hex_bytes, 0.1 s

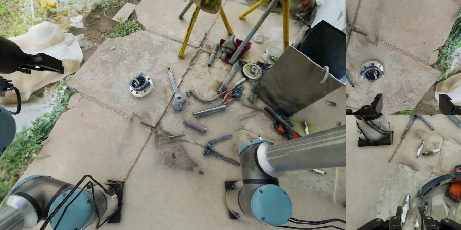R 729 631 70, -51 86 4, 7 -1 100, 28. L -350 373 303, -1 90 44, -100 0 -2, 88. Camera 782, 3 91 41, 100 -3 0

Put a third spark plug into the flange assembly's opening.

77B7F38A77CF888841ADB800800800800800800000
